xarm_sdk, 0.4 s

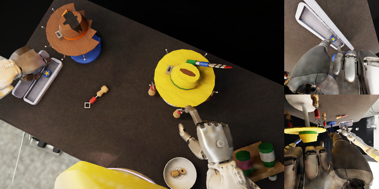R 386 -37 212, 30 67 -68, -88 -7 -47, 38, tips -45 -70 196, -43 -119 200, -22 -78 100, -2 -81 93, 16 -87 81. L 346 514 54, 5 20 -98, 100 -2 5, 31, tips -45 75 191, -42 118 196, -20 79 100, 0 81 94, 18 85 83. Camera 246 37 955, 20 10 -98, 45 -90 0
right.set_servo_cartesian([386.5, -36.6, 211.5, -145.2, 34.7, -63.6])
right.set_gripper_position(342)
right.move_thumb(-45.4, -70.2, 196.4)
right.move_index(-42.9, -119.2, 199.9)
right.move_middle(-21.8, -78.0, 99.6)
right.move_ring(-1.6, -80.8, 92.9)
right.move_little(16.2, -87.5, 81.2)
left.set_servo_cartesian([346.1, 514.0, 54.4, 177.1, -11.3, 89.6])
left.set_gripper_position(272)
left.move_thumb(-44.7, 75.2, 191.0)
left.move_index(-42.1, 118.1, 196.2)
left.move_middle(-19.6, 78.7, 100.3)
left.move_ring(0.0, 80.6, 93.7)
left.move_little(18.3, 85.1, 82.7)

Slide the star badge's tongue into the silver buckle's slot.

right.set_servo_cartesian([386.5, -36.6, 211.4, -145.2, 34.6, -63.6])
right.set_gripper_position(338)
right.move_thumb(-45.6, -70.0, 196.5)
right.move_index(-43.1, -119.6, 200.0)
right.move_middle(-21.8, -78.1, 99.5)
right.move_ring(-1.6, -80.8, 93.0)
left.set_servo_cartesian([345.6, 508.3, 48.5, 176.4, -25.1, 92.7])
left.set_gripper_position(367)
left.move_thumb(-46.2, 72.1, 191.9)
left.move_index(-43.7, 122.3, 197.5)
